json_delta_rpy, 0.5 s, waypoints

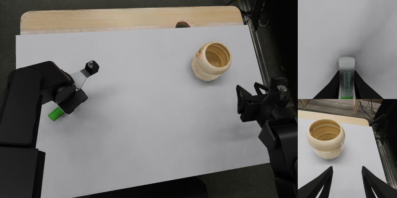R 603 -272 117, 83 -8 -55, 0 -99 14, 49. L 650 214 22, -1 -3 -100, -81 -59 2, 22. Base. Camera 504 96 609, 20 -17 -97, -15 -98 14

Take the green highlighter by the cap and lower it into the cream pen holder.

{"right": {"grip": 0.50}, "left": {"position": {"x": 1.6, "y": -19.2, "z": 81.3}, "rotation": {"roll": -15.5, "pitch": 13.4, "yaw": 24.3}, "grip": 0.00}, "base": {"forward": -0.3, "left": 0.0, "turn_left": 0.0}}
